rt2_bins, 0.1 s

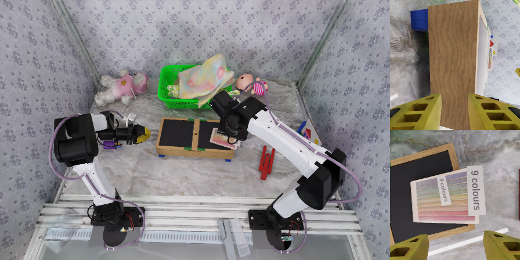R 274 -131 201, 41 -8 -91, -28 -96 -5, 45. L 328 221 83, 21 -92 -34, -1 -35 94, 23. Camera -171 -8 869, 56 2 -83, 3 -100 -1

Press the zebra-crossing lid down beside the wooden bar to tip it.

0 136 147 126 129 130 128 131 128 128 128 128 128 128 196
